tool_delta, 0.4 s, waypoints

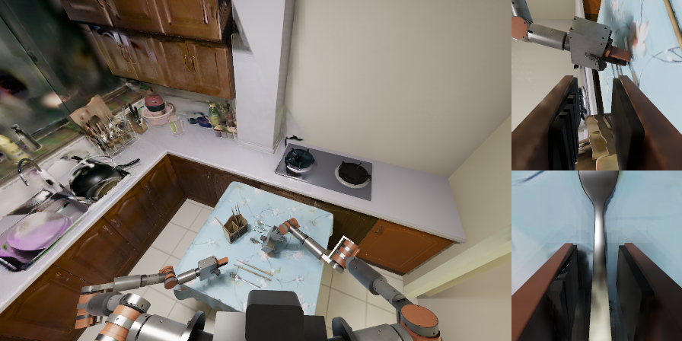R 55 1299 592, -32 94 13, 39 0 92, 20. L -168 1164 436, 87 21 45, -18 98 -9, 17. Camera 1318, 0 72 69, 100 0 0

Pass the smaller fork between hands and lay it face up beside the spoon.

R498498448500499500506 L500500500500500500499
